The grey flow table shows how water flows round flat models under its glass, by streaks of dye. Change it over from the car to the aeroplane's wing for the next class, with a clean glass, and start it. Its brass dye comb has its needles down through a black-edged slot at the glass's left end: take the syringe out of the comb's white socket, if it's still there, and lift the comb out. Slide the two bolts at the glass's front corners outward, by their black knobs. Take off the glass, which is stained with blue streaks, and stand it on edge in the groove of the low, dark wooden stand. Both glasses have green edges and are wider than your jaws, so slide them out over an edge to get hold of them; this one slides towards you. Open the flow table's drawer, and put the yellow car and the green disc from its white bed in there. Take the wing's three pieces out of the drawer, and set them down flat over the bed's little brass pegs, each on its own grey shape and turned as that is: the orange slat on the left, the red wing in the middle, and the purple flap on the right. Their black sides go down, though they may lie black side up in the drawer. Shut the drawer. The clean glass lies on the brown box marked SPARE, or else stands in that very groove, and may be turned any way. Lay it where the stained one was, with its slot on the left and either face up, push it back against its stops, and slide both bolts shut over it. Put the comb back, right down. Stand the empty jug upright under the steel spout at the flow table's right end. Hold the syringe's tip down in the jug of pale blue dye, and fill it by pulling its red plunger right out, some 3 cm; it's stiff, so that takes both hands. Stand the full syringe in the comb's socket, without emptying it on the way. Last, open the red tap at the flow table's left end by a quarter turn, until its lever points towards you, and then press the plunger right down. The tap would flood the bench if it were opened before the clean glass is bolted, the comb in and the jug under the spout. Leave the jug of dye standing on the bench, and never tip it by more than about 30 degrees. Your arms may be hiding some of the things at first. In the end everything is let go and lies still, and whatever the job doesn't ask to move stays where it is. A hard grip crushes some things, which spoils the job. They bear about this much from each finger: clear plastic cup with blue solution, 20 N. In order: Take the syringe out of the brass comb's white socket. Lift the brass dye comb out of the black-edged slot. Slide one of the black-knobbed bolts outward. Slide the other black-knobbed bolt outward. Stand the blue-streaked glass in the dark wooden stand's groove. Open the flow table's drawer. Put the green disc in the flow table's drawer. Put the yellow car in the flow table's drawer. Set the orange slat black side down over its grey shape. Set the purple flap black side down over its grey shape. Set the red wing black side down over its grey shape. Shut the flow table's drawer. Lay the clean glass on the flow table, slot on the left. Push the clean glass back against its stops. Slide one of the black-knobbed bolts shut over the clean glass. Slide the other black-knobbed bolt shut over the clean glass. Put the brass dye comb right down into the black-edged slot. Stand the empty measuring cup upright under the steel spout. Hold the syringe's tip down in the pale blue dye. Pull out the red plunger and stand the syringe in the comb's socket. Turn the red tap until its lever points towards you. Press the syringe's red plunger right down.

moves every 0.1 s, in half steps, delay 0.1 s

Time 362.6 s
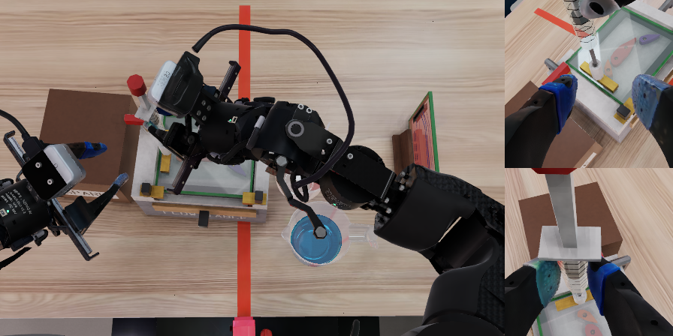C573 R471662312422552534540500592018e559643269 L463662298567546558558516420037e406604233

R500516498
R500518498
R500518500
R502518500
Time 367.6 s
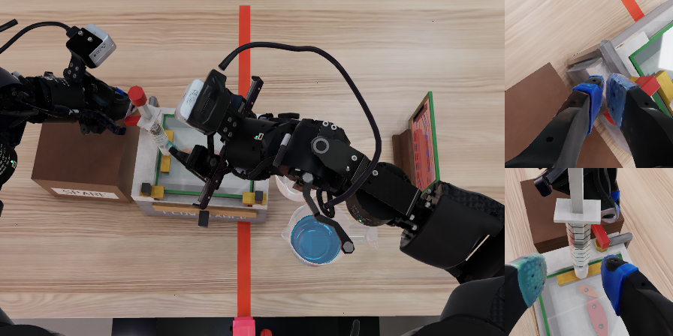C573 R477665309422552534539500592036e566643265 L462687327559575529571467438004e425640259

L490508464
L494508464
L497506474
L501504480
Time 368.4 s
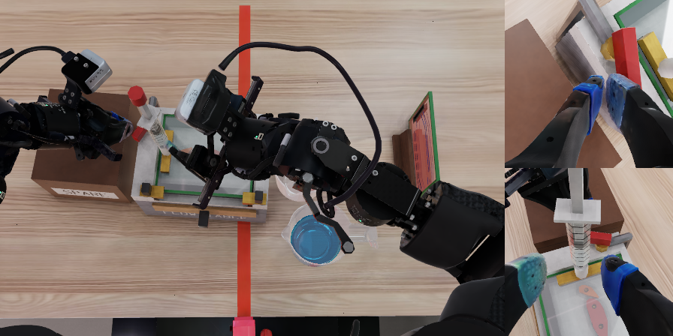C573 R477665309422552534539500592036e566643265 L461689319558577528572468439004e421640252

L514500489
L517498489
L512498491
L506498496
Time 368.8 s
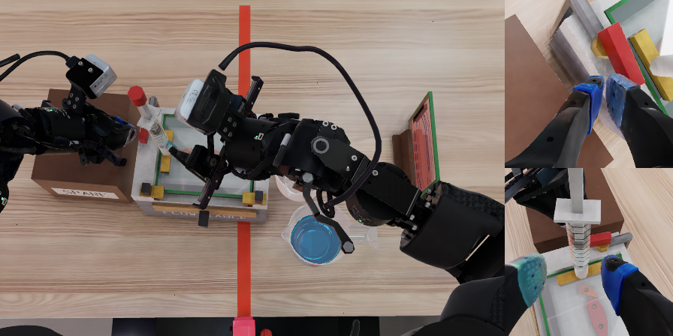C573 R477665309422552534539500592036e566643265 L462689317557577528573468439004e420640251

L504498498
L504498498
L504498498
L504498500
L504498500
hold
R504478502500494500500 L496498500
R510454504500486500500 L488498501
R514430509504482502500 L488496501
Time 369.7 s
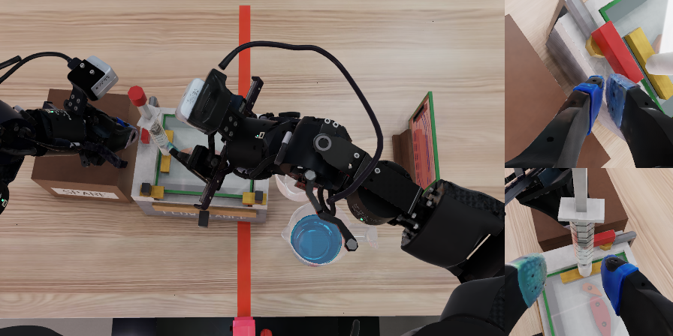C573 R478663308421553530537502593036e566642265 L462689317558577527572468438004e420640251

R519422513506482502500 L490492502
R517432511506484500500 L490492504
R515440511504486500506 L488488505
R512448509504488500506 L488484503
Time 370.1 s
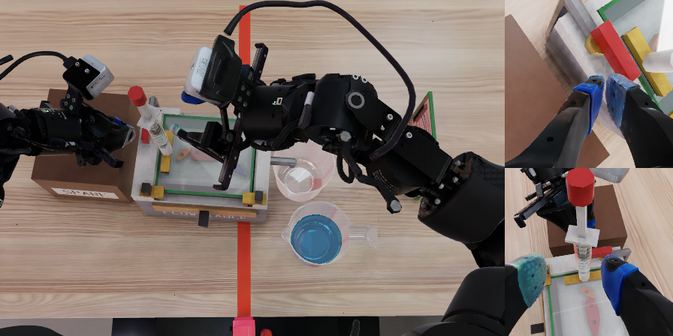C573 R480651308417552520525501597037e568636269 L462688316559576527571466438004e419639251

R513454511504490500500 L490480504
R508470508502494500500 L492488504
R504478508502496500500 L492494504
R502480506502494500500 L492498504
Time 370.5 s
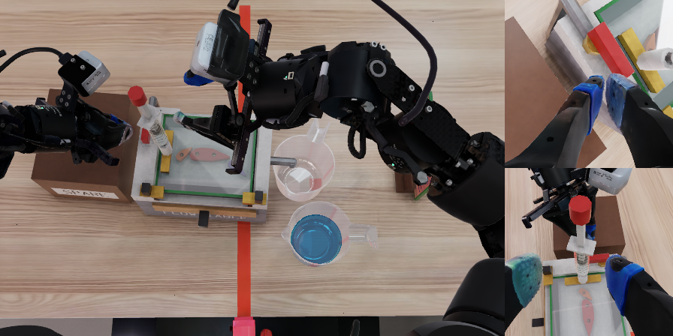C573 R482643309416552516519501598041e569633272 L461685316559576527571467438004e419638250

R494488506 L494498504e506510500
R488496507 L494498504e508510500
R488502501
R488504501 L498506496
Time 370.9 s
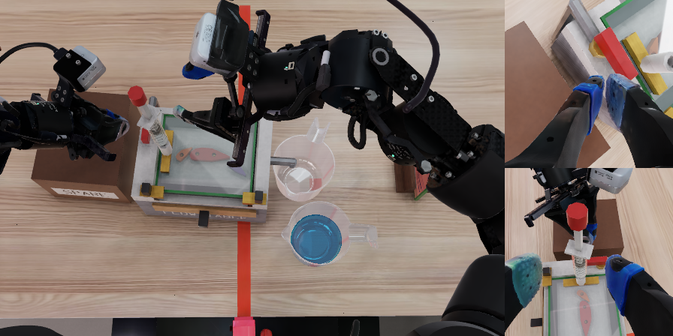C573 R482642310415551514517501599041e568632273 L460684318559576529572468438004e419639250

R486508501 L498504498
R484508501 L498504498
R482508501
R488506501
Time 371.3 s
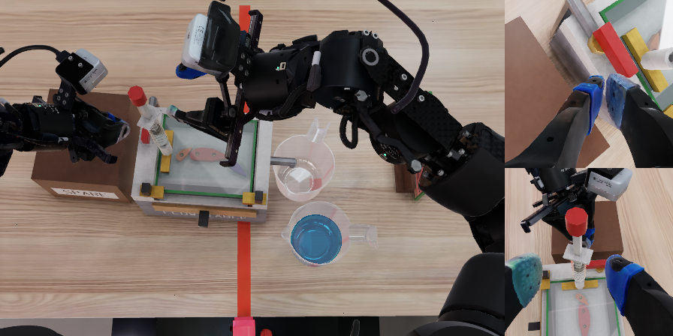C573 R480643311416552515517500599041e567632274 L460685317558576528572467438004e419639250

R492504498
R496502500e492508498
hold
hold
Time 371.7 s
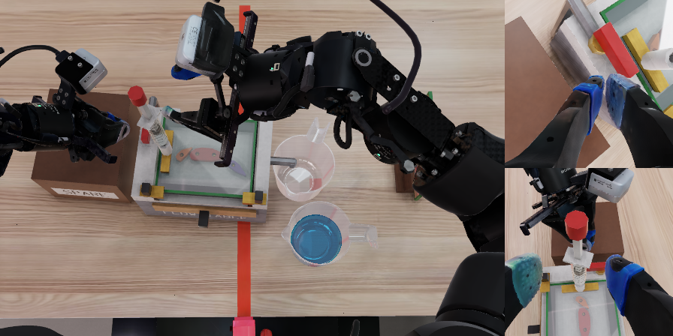C573 R479643311416552515517500599041e566633274 L460685317558576528572468439004e419639250

hold
hold
R486504501
R472508503
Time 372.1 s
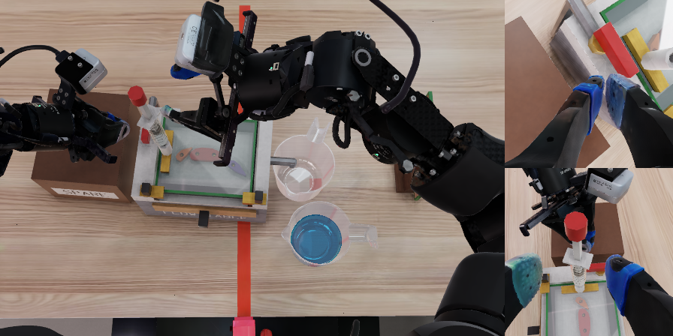C573 R478643311416551515517500599041e565633274 L460685317558576528572468439004e419639250

R476506499
R480506499
R482510503
R480510503
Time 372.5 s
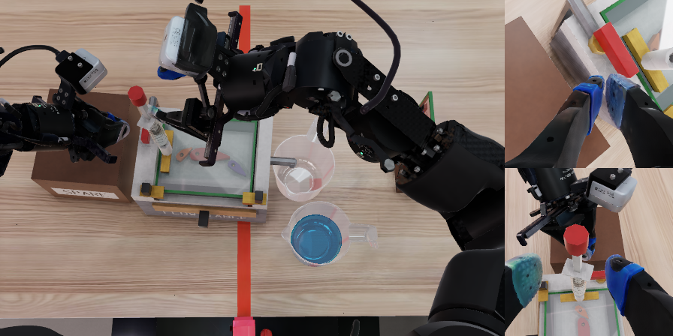C573 R474645311415552514516499599041e562634275 L460685317558576528572468439004e419639250

R482510501
R484508501
R486510501
R486510501
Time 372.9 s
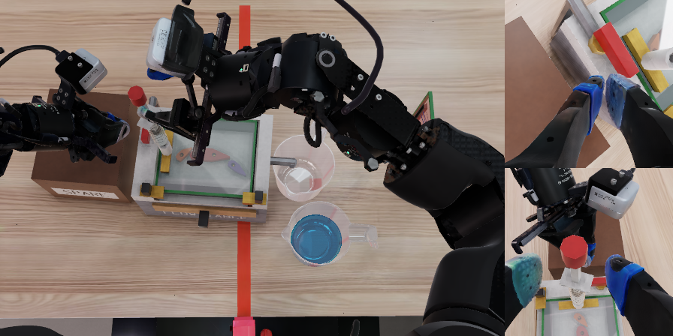C573 R472646312416552514516499599041e560635276 L460685317558576528572468439004e419639250

R486510501
R490506500498500500460
R496502500500500500460
R498502500500500500473
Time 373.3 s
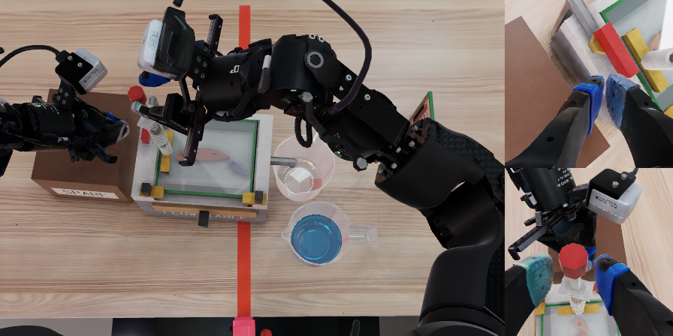C573 R469647312415552514516500599027e558636277 L460685317558576528572468439004e419639250

R500502500500500500483
R500500500500500500483
R500502500500502500483
hold
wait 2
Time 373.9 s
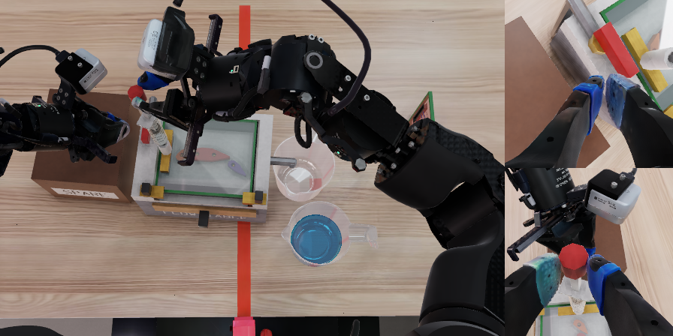C573 R469647312415551515517500599018e558636277 L460685317558576528572468439004e419639250

hold
R502506498
R504510498
R504516498
R504520498
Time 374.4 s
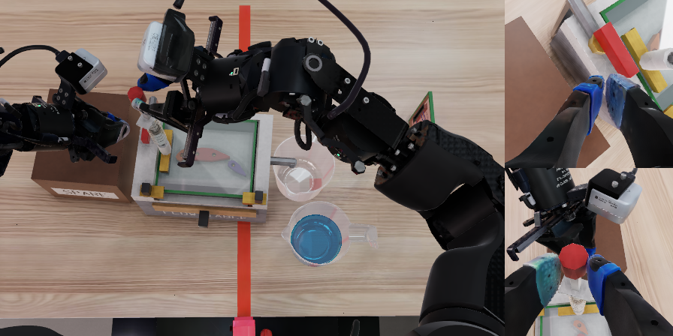C573 R469648312415551515517499599018e558636276 L460685317558576528572468439004e419639250

R502522498
R502522498
R502522498
R502522498
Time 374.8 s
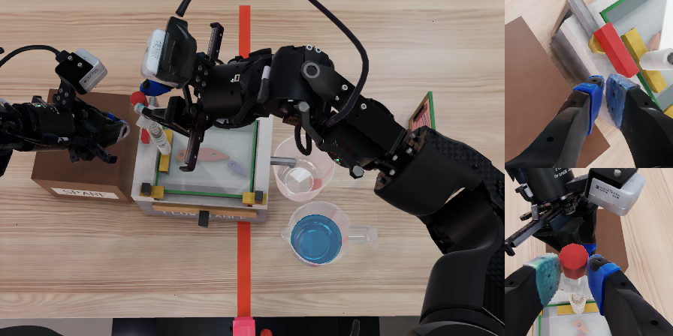C573 R469651312415551515517499599018e558637275 L460685317558576528572468439004e419639250

R502516498
R502516498
R502516498
R502516498
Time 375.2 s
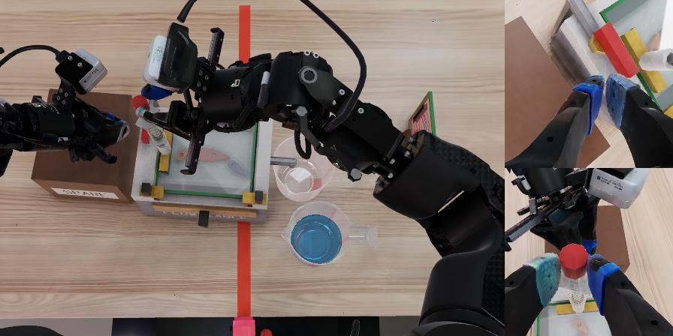C573 R469654312415551515517499599018e558638275 L460685317558576528572468439004e419639250

R502516498
R502518498
R502516498
R502510498e504492504
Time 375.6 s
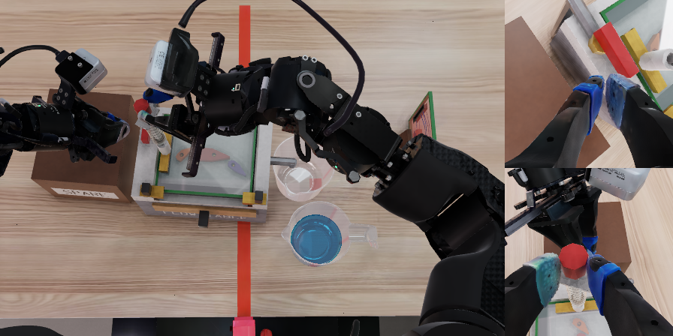C573 R469656312415550515517499599018e558639274 L460685317558576528572468439004e419639250

R502508500e504492504
R506508502
R506508502
R506508500
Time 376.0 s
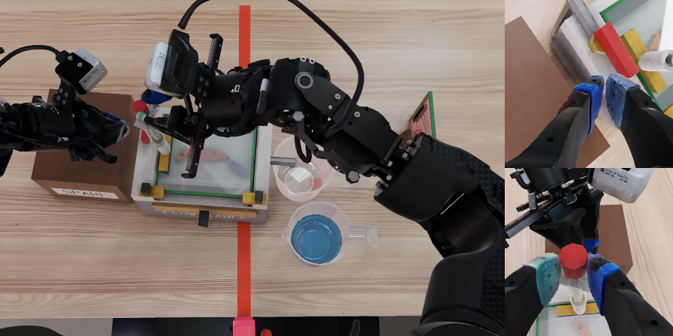C573 R469656312414549515517499599018e558638274 L460685317558576528572468439004e419639250

R504508502
R504508500
R504508500
R504506500
R504506500
R504506500
R502506500
R502506500
R502506500
R502506500
R502506500
R502506500
R502506500
R502504500 L499488488504496494500
R502500500 L497478476509492488500
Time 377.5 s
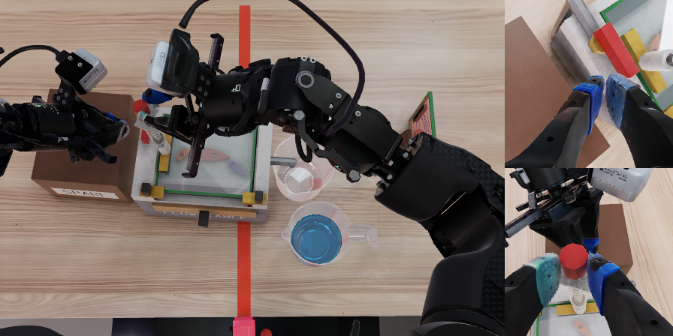C573 R469656312414550515517500599018e559638274 L460685317558576528572468439004e419639250

R502500500500500498523 L494470458513486481500
R502500500500500498523 L490470448515484477500
R518484497500500502518 L491474440515484477500
R526448497503500512500 L489482440513484477500
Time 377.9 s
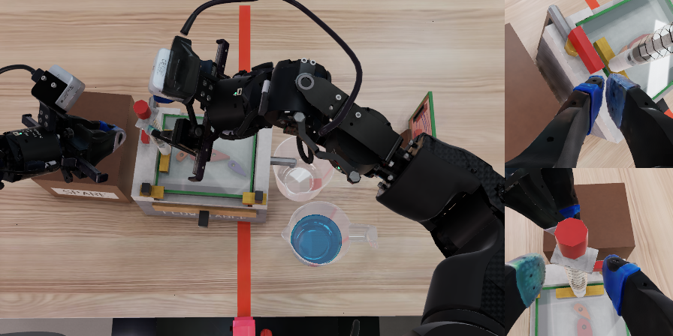C573 R471660311418556514517500599037e559638274 L461677312565564541572464441004e414636240

R538444496503500514500 L495484438513486475505e483456431
R540448498503500514500 L497486440511484475505e491460438
R540458498503500512511 L499488440511484475509
R540466496505500512511 L501488440511486475507
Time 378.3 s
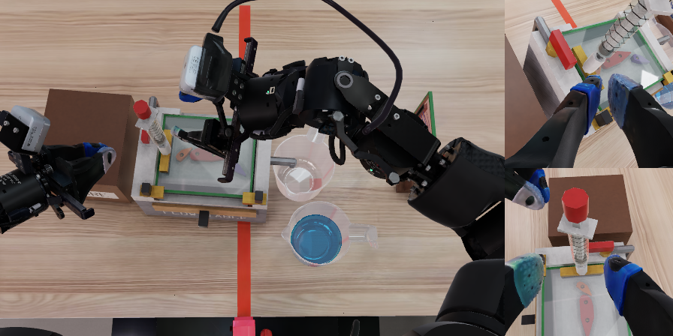C573 R481656310418556513517501599042e567636271 L460669303569541559572459444008e411627225

R522470499505500512506 L501488442511486475512
R500470502503500512500e514484499 L503484444513484473509
R486466501503498514500e504486506 L501482446515482471515
R486466503505498512500 L500478450515482471511e522496449
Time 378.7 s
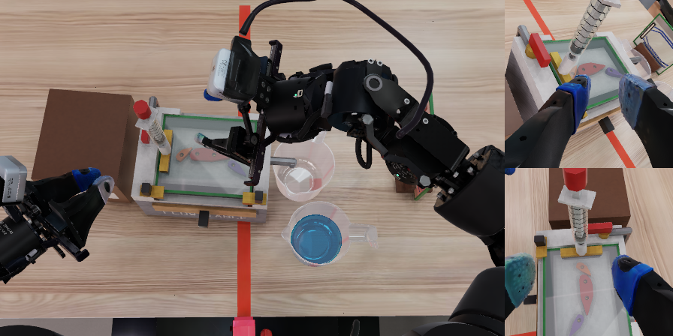C573 R486657309419556513517501599050e571634269 L460665294568521570570453446023e412624215

R486466505505500512500 L498474452515480471514e520492457
R484468503503500514500 L502472450517484471509
R488476501502500510500 L502474450517484471513
R494486502 L498478458515482475509e519496471
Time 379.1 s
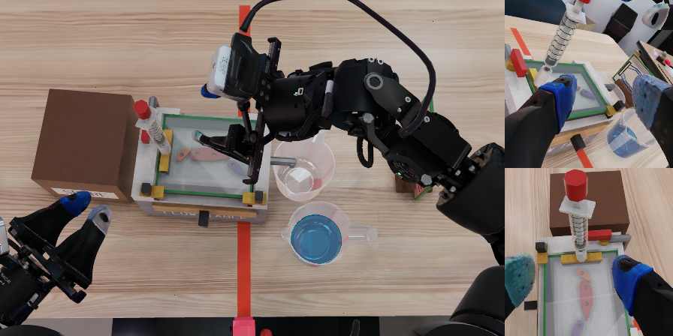C573 R486654309417554514517501599050e572633269 L460658285562498578566448446040e417624206

R496490500 L499484470509486482505e502488492
R496494500 L503490472505494486500
R498496500 L501488476507494488500
Re504488504 L499488480507494488500
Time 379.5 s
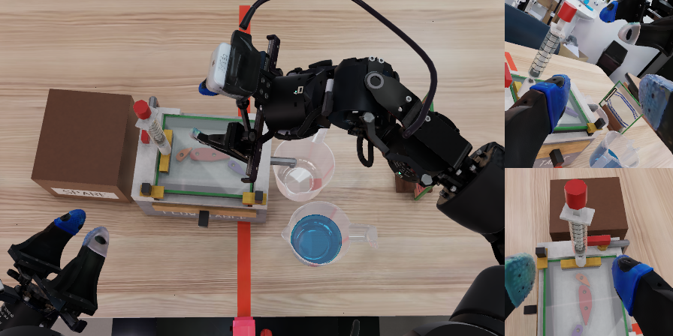C573 R485653309416553514517500599050e572633269 L460655280555485582564444447046e419623203

Re504486506 L497492484504494490500e488492511
R502504500 L497494486504494492500e479488521
R502504500 L505496484504498494500
L503494486504498494500
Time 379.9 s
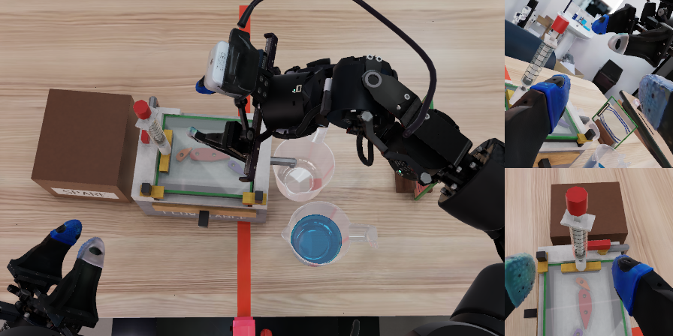C573 R484652309415551514517500599050e572631270 L460652276549477584562442447046e419622203

L499494488506496492500e491498512
L500496490504496494500e483496521
L504500496
hold
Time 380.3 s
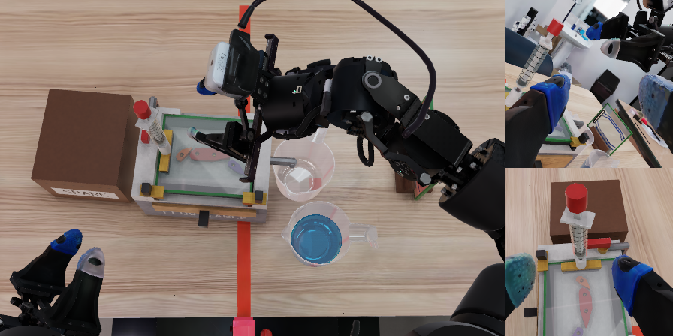C573 R485653309416552514517500599050e572631270 L460651274546473585561440448046e417622204

hold
hold
hold
hold
hold
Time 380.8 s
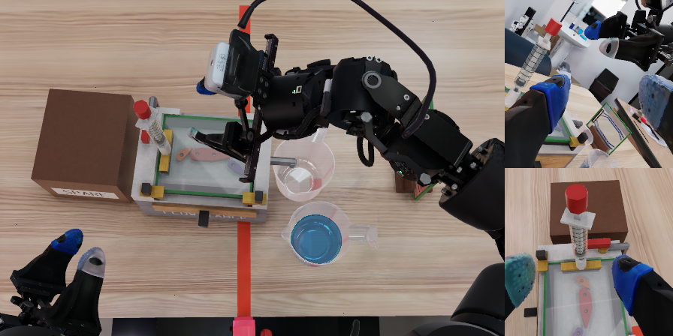C573 R485653309416552514517500599050e572631270 L460651274547473584561441447046e417622205

hold
hold
hold
hold
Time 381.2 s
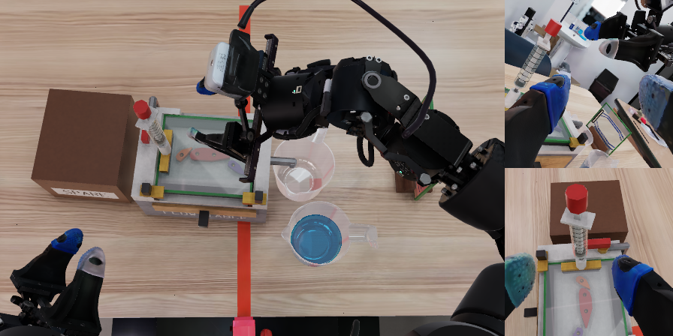C573 R485653309416552514517500599050e572631270 L460651274547473584561441447046e417622205

hold
hold
hold
hold
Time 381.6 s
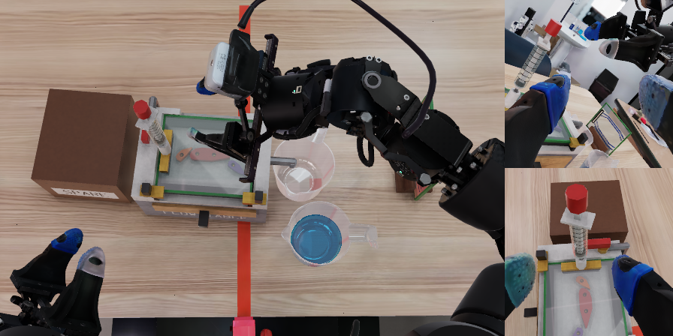C573 R485653309416552514517500599050e572631270 L460651274547473584561441447046e417622205

done
